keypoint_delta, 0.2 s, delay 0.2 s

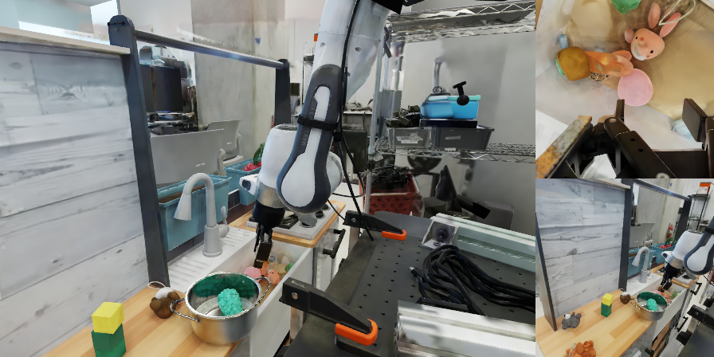R -23 387 691, -20 96 17, 2 18 -98, 56. Camera 382, 0 25 97, 100 0 0

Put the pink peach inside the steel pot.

R500510513493500494498498503
